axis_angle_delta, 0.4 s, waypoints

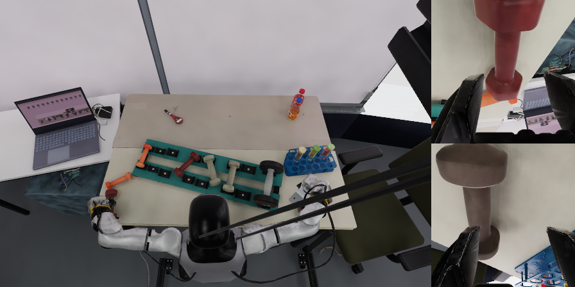R 206 -427 92, 3 -25 -97, 82 55 -11, 60. L 208 468 75, 31 21 -92, -18 97 16, 55. Camera -126 -12 1092, 53 -2 -85, -4 -100 -1

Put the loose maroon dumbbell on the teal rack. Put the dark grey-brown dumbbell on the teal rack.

right position: -2.3 -2.3 -1.6; rotation: -0.48 0.65 -0.59 4.8; gripper: 6.0
left position: -0.3 -0.2 -0.5; rotation: 0.14 0.66 -0.74 1.6; gripper: 5.5
